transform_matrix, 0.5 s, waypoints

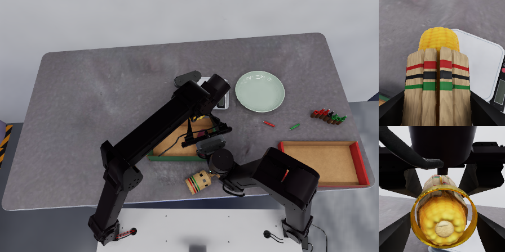R 348 -13 172, 95 30 12, 30 -95 0, 67. L 423 14 177, 62 21 -76, 34 -94 1, 58. Camera 0 -14 878, 41 4 -91, -2 -100 -5
right matrix: -0.113 0.305 0.946 0.348 -0.038 -0.952 0.302 -0.013 0.993 -0.002 0.119 0.172; gripper: 0.067
left matrix: 0.710 0.339 0.617 0.423 0.263 -0.941 0.215 0.014 0.653 0.009 -0.757 0.177; gripper: 0.058

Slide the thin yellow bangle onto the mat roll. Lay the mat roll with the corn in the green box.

right matrix: -0.095 0.297 0.950 0.368 -0.034 -0.955 0.295 -0.012 0.995 -0.004 0.101 0.168; gripper: 0.056
left matrix: 0.745 0.313 0.589 0.413 0.255 -0.950 0.183 0.004 0.617 0.013 -0.787 0.173; gripper: 0.045
